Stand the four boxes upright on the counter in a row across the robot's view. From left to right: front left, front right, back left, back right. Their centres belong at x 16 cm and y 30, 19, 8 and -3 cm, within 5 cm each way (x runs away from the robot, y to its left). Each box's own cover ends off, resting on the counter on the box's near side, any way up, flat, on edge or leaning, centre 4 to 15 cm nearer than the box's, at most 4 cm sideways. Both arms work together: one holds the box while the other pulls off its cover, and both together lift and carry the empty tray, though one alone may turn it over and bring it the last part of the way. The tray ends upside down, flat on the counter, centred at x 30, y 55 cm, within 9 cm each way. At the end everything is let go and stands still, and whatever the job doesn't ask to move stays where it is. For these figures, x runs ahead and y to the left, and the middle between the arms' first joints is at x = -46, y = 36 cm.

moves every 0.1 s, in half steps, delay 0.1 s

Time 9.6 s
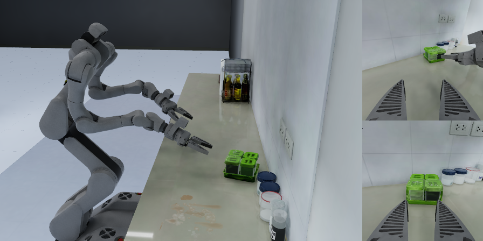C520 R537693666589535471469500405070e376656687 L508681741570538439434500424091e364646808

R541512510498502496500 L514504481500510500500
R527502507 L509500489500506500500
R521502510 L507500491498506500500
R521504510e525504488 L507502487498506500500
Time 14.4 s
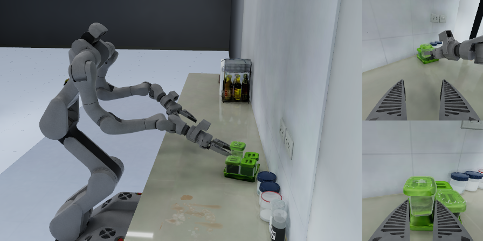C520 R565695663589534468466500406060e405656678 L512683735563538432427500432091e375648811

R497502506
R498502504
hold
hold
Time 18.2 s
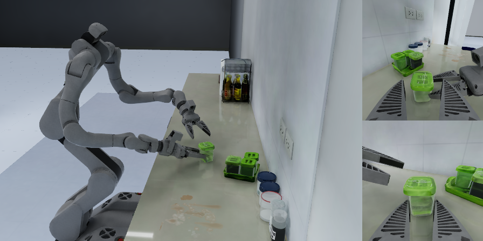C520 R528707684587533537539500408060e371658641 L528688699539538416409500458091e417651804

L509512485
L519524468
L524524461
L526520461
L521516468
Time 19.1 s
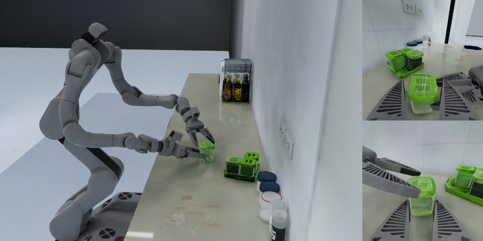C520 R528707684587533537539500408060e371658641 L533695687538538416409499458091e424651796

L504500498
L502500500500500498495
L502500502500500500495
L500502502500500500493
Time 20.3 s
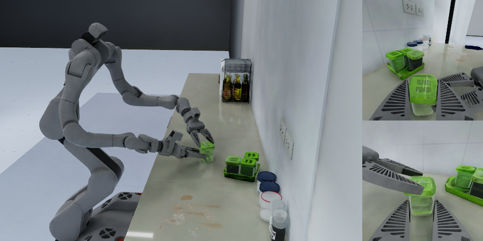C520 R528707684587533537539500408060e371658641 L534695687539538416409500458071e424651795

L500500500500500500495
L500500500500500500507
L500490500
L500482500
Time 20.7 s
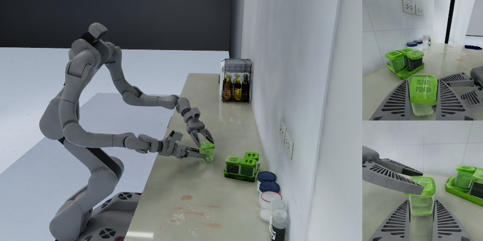C520 R528707684587533537539500408060e371658641 L534695687538538416409500459070e425651796

L500458500
L500436498
L500458500
L500484500
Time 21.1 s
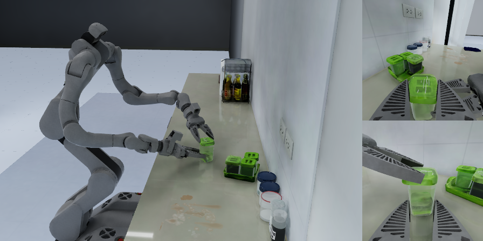C520 R528707684587533537539500408060e371658641 L534688687538538416409500459070e425651796

L500496500
L500496500
L500496500
hold
hold
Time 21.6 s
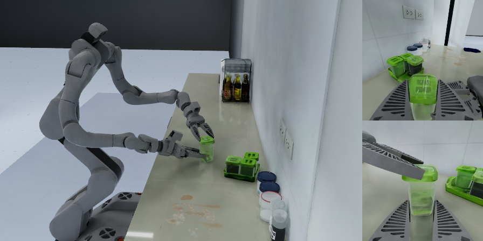C520 R528707684587533537539500408060e371658641 L534686687538538416409500459070e425651797

hold
hold
R500502498500500500528
R500502498500500500528
R500502500500500500525
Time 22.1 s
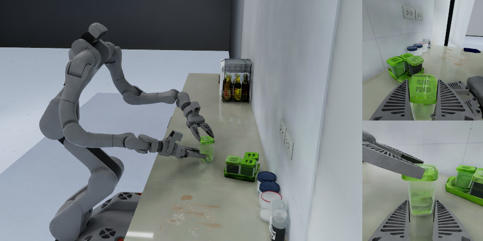C520 R528708684587534537539500408071e371658641 L534686687538538416409500459070e425651797

R500498500500500500505
hold
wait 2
R479494492
R458488486
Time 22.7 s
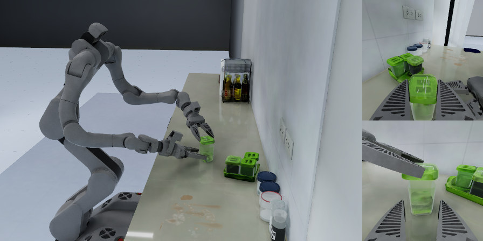C520 R527707684587534537539500408085e370658641 L534686687538538416409500459070e425651797

R468488465 L490500501
R485488451500504500500 L482502502
R502484440500510500500 L464508501500498500500
R510484437500512500500 L450508503
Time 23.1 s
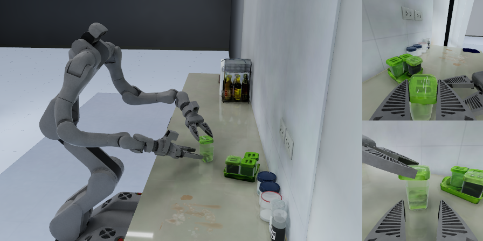C520 R523704677587533536538500407085e365656638 L531686687538537416409500459070e422651797

R516484434500514500500 L438514504500496502500
R520484436500516500500 L434518506
R523484450500520500500 L432522505502496502500
R526484461500524502500 L436524508502494500500
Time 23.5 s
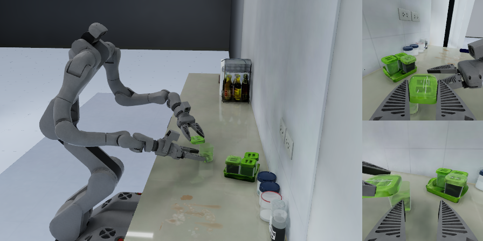C520 R526701665591533526528500404085e365656638 L519686687540537416410500457070e411654799

R530482473502530500489 L450528507
R534478481502536498489 L464534505502496500500
R533484489502536500495 L478548506
R533482489502536500500 L480562506504498502500
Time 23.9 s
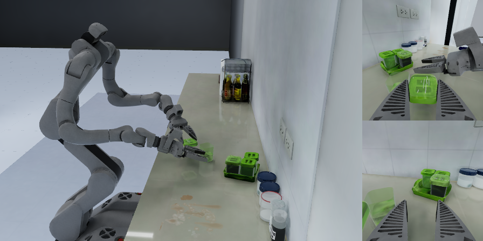C520 R531699659594534505505500400073e367659648 L511692688543537417411500454070e401655801

R535484489502534498500 L484574506
R535490487502534498500 L488574505504498502500
R540500476502536500500 L492568505
R545506469502536500500 L494560503
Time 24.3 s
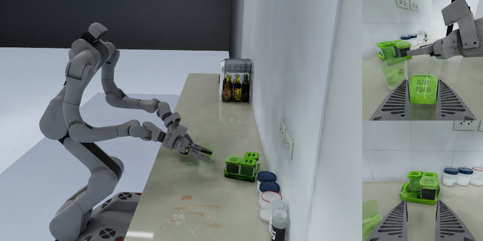C520 R537698655592534480479499402073e374661662 L508705689543539419412499453070e398656800

R530500483502520498500 L498548500
R514492501 L500538500
R504494500 L502520500
R504496500e503498510 L502510498
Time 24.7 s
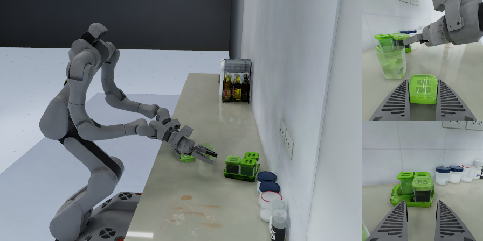C520 R542699652589534470468500405073e381661669 L508713690543540419412499453070e398656799

R504494500 L502504498
R502498496
R499500494 L500502500502500498523
R500498496 L500502500502500498523
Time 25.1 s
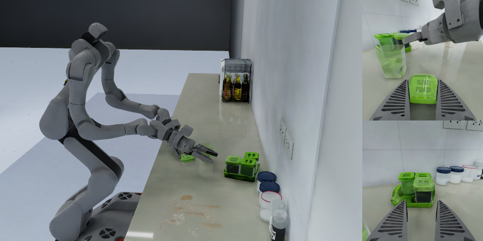C520 R542699652589534470468500405073e381660670 L508714690543540419412499453074e398656799

L500502498502500500514
hold
hold
hold
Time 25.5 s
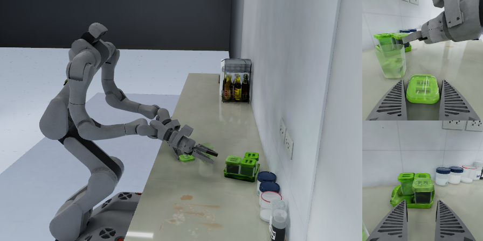C520 R542698652589534470468500405073e381660670 L508714689543540419412500453091e398656799

hold
L495492509
L492482517
L488482521
L488484517
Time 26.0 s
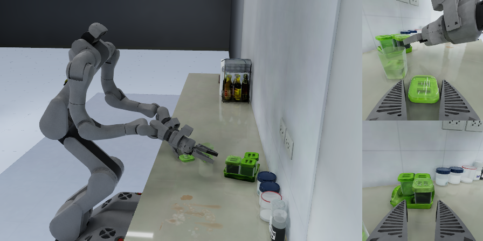C520 R542698652589533470468500405073e381660670 L507712691544540420412501453091e397656800

L489486513
L491488511
L491492509
L493492509
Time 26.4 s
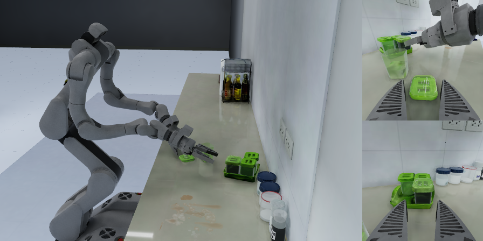C520 R542698652589533470468500405073e381660670 L506709694544540420412501453091e395655802

L495492509
L495492509
L493492507
L494494505
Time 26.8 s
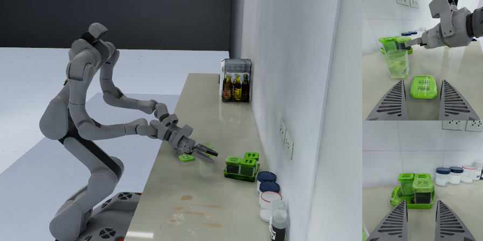C520 R542698652589533470468500405073e381660670 L505708695544540420412501453091e393655803

L496496502
hold
hold
hold
R523514492
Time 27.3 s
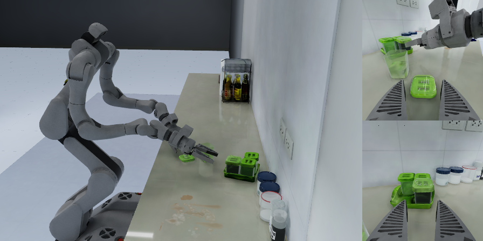C520 R542698652589534470468500405073e382660670 L505707696544540420412501453091e393654803

R544526482500504500500
R558518478
R559512482
R551506483
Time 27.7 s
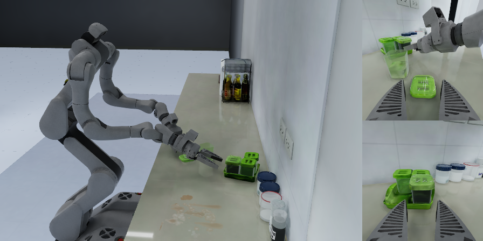C520 R549705648588535468466499406073e389660671 L504707696543540419412500453091e393654804

R543502488
R537500490
R533498493
R529498493
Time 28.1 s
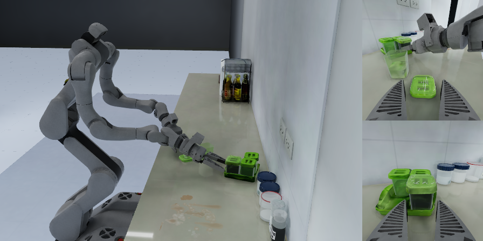C520 R556707646588534468466499406073e397659670 L504707696543540419412500453091e393654804

R525498494
R518494496
R510492499
R506492499502502498460
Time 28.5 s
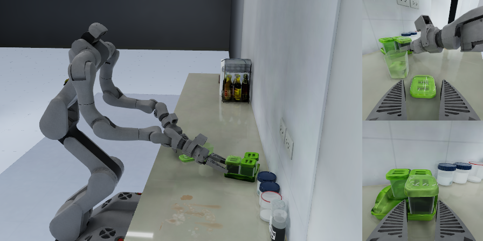C520 R559708645588534468466499406073e400658670 L504707696543540419412500453091e393654804

R506492499500502498460
R506492499500500498460
R506492499500500498460
R504494500500500500460
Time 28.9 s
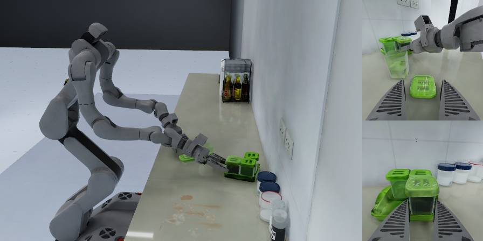C520 R560708645588534468466500406062e401658670 L504707696543540419412500453091e393654804

R500480502
R496468502
R490454503
R484448504
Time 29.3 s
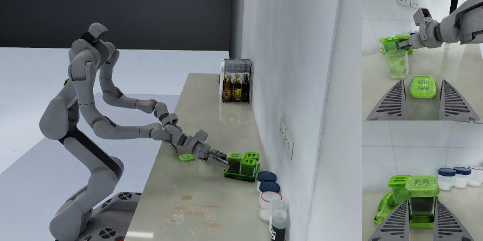C520 R561701645589533468466500406062e400658670 L504707696543540419412500453091e393654804

R488468501
R492496499
R494510497
R494510497
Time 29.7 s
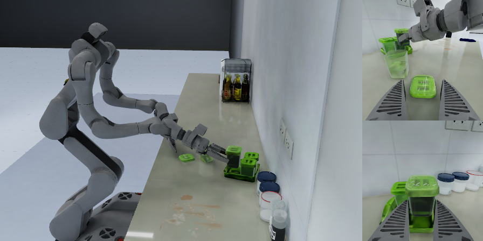C520 R559695646589533468466500406062e399659670 L504707696543540419412500453091e393654804

R494510497
R496506498
hold
hold
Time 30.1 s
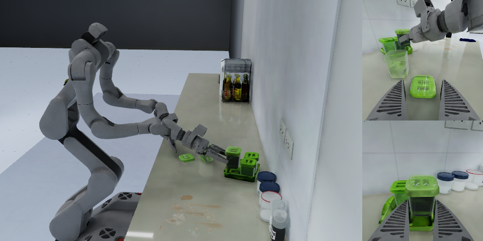C520 R559696646588534468466500406062e397659669 L504707696543540419412500453091e393654804

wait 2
R475500508500486500490 L502476498498502498500
R449498517500472500490 L502452498498504498500
R433504515498468500490 L504442496498506498500
R431508517498466500490 L507442493498506498500
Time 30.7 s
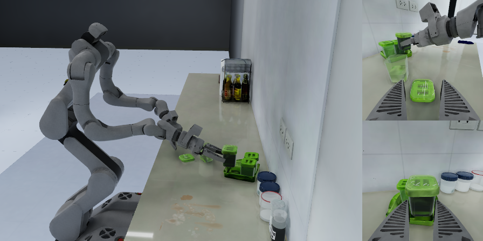C520 R553695648592533480478501402062e390661663 L504701696542539418411500454091e393654804

R433508519498464502490 L511446493498506498500
R437506518498462502490 L513452491
R445508517498462500490 L515464489
R451510517498464500490 L513474489500502498500
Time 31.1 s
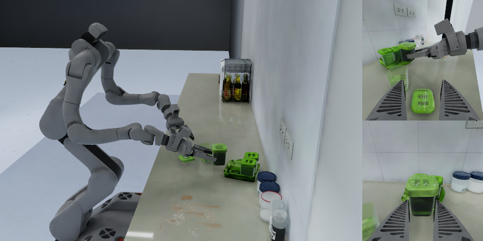C520 R541696652594534504504501400062e376660648 L506692694539538416410500457091e397654805

R456516518498464500490 L515484485
R460520518498464500490 L516490480
R461526512498466500490 L525494471
R465526511498468498490 L535496464
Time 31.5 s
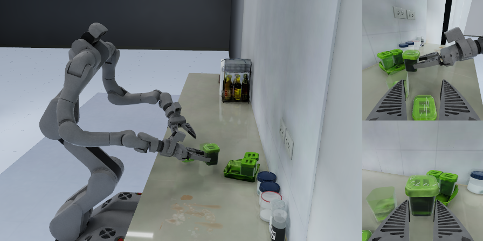C520 R532699657590534529530501405062e371657636 L508689691538537416409500458091e401654804

R474526505500482500490 L544496460
R484524500500494500490 L550496455
R488520503 L548496457
R490520505 L543494464
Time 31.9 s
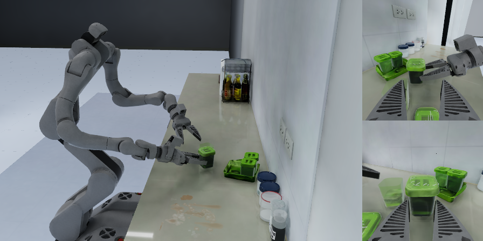C520 R527703657586534538540500409062e371655631 L515688682538537415409499459091e409655798

R493518509 L535496470
R495512511 L523498484
R497508510 L517500486
R497506510 L517502484
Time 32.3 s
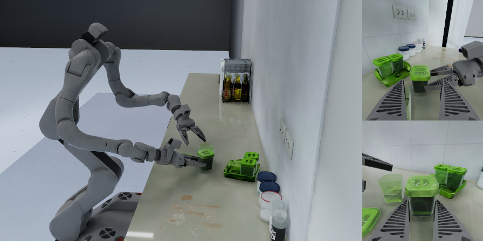C520 R526706657586534538540500409062e370655632 L520688677538537415409499458091e415655794

R497506508 L519502486
R499504508 L517502488
R499504510 L513500491
R499504510 L511500491
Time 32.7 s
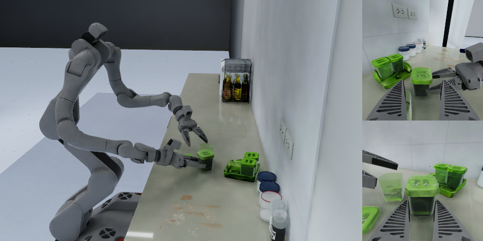C520 R526707656586534538540500408062e370655632 L523688674538537416409499458091e418655792

R499504510 L511502491
R499502510 L511502491
R499502510 L511500493
R501500510 L510500495
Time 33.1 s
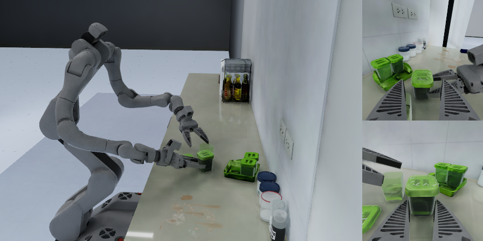C520 R526708657586534538540500408062e370655632 L524688672538537416409499458091e420655791

R501500510 L506500497
R501500510 L504500500
R501500510 L504500500
R500498504 L504502500
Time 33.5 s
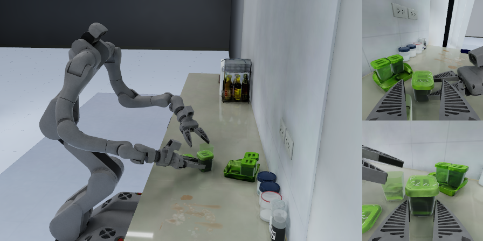C520 R525708657586534538541500409062e370655632 L525688672538537416409499458091e420655790

R500498502 L504502500
hold
hold
hold
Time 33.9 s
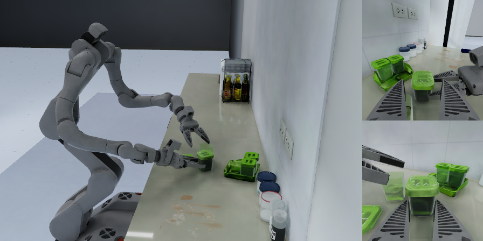C520 R525708658586534539541500409062e370655633 L525688672539538416409500458091e421654789

hold
L508512483
L517522466
L522522460
L522520460
L519516466
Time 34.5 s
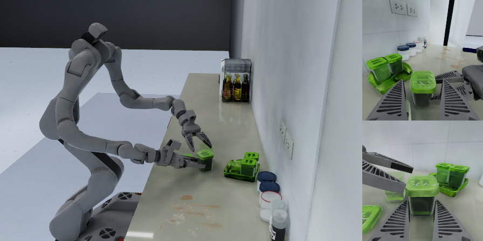C520 R525708658586534539541500409062e370655633 L528693665539538416409500458091e424654785

L515510472
L510506481
L507502485
L505502493
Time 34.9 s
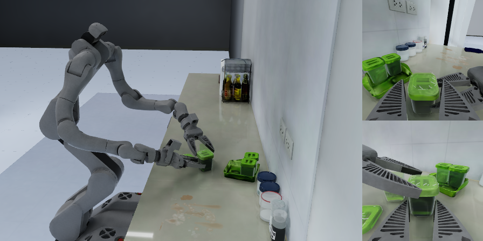C520 R525708658586534539541500409062e370655633 L531695660539538416409500458091e428653781

hold
L500500500500500500495
L500498500500500500495
L500500500500500500493
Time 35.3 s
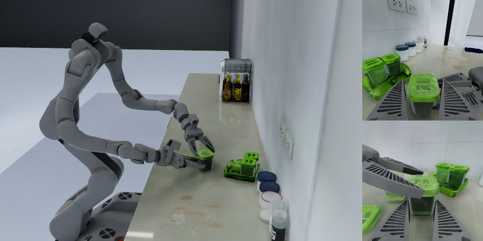C520 R525708658586534539541500409062e370655633 L531695660539538416409500458089e428653781

L500500500500500500493
L500500500500500500493
L500500500500500500493
L500500500500500500493
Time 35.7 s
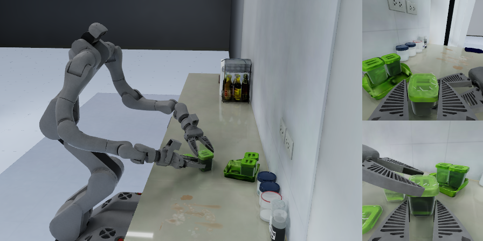C520 R525708658586534539541500409062e370655633 L531695660539538416409500458078e428653781

L500500500500500500493
L500500500500500500493
L500500500500500500493
L500500500500500500495
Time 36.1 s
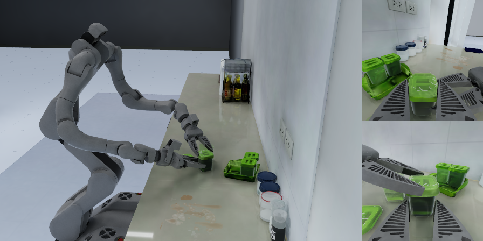C520 R525708658586534539541500409062e370655633 L531695660539538416409500458072e428653781

L500500500500500500495
L500490500500500500507
L500482500
L500458500
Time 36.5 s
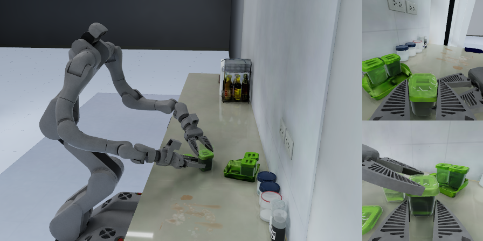C520 R526708658586533539541500409062e370655633 L531694660539538416409500458072e428653781

L500438500
L500460500
L500488500
hold
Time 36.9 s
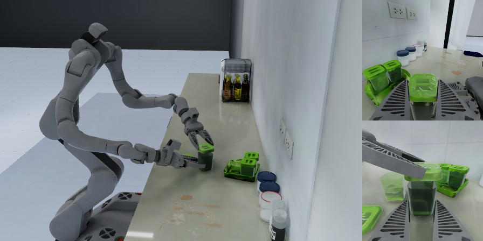C520 R526708658586534539541500409062e370655633 L531686659539537416409500458072e429653781

hold
hold
R500500500500500500525
R500500500500500500525
R500500500500500500523
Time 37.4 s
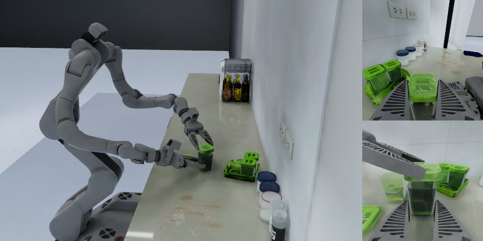C520 R526708658586534539541500409072e370655633 L531686659539538416409500458072e429653781

R500500500500500500505
hold
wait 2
R479496494
R456490486
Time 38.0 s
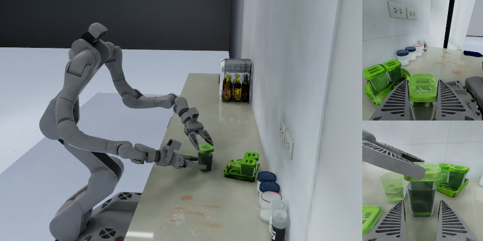C520 R525708658586534539541500409085e370655632 L531686659539538416409500458072e429653781

R460486466 L488500501
R476484456500500502500 L476502502500498500500
R496480442498504504500 L458508506500496502500
R508480435497506506500 L444512505500496502500
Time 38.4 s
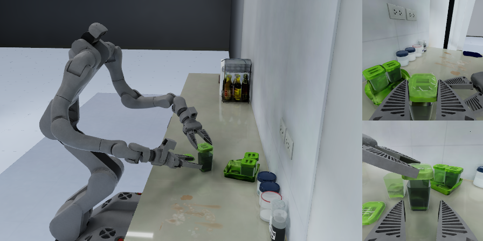C520 R520704651586534539541500409085e365652629 L528685660540537416409500458072e426654782

R516478434495506509500 L436516504500496502500
R520476434495508511500 L432518505500494502500
R531466443497510508500 L430520505
R538462452497512508500 L428522505500496502500
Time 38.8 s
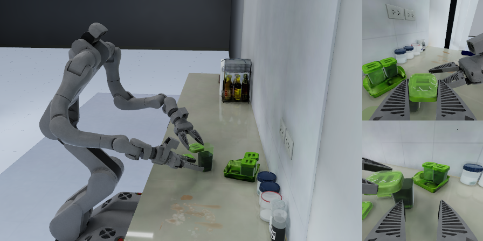C520 R522701639585541533536501407085e367650624 L517687661543537418411500454072e414658784

R546456475497518506485 L446530505
R552450495496526504485 L460538502
R553450513498532504493 L474552501502498500500
R553452525500534504500 L480568500
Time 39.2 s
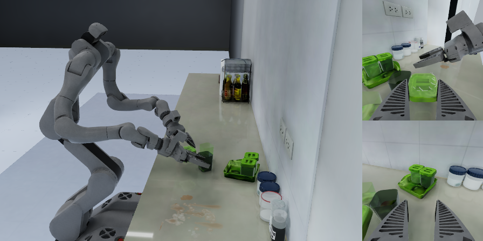C520 R531694633586547518520499402069e375652625 L508692662544538419412500452072e405659786

R555450531502536502500 L484574500502500504500
R556452535504536502500 L486576499
R558456543504534502500 L490564497
R563460544504532502500 L491552495
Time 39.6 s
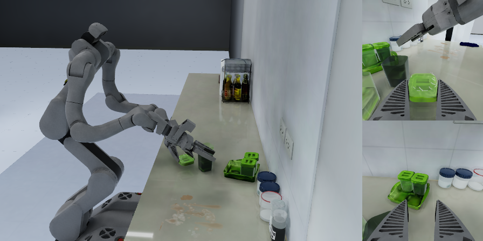C520 R541687638586551494494499400069e388659641 L506706663544540419412500452072e403660785

R562474542504522500500 L495538494
R561486544504516500500 L498530496
R554500541502514502500e561484568 L498514496
R555502547502512502500 L497502494
